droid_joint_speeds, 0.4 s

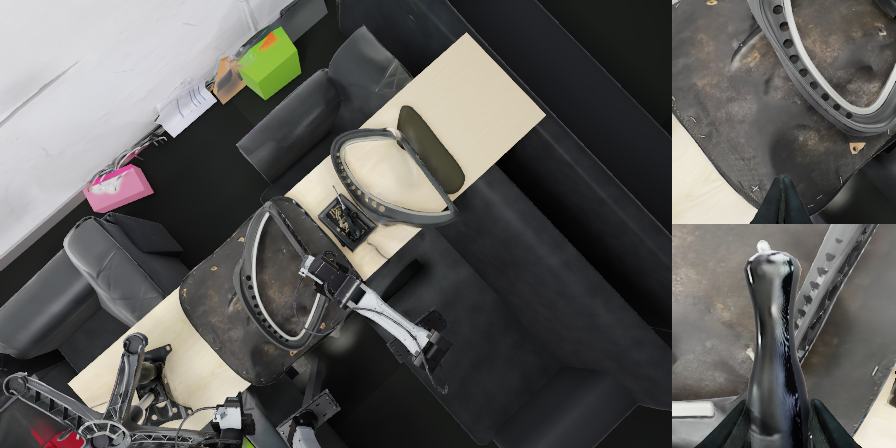R joints 17 95 85 -60 -8 -7, 353 -97 167, 27 23 -93, 45 -89 -9, 28. L joints 39 70 83 -89 42 68, 228 271 285, 56 -41 -72, -57 -82 1, 0. Camera 373 -160 1466, 6 -5 -100, -60 -80 0

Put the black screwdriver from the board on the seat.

[0.26, 0.21, 0.26, 0.00, 0.07, 0.57, 1.00, 0.00, 0.00, 0.00, 0.00, 0.00, 0.00, 1.00]
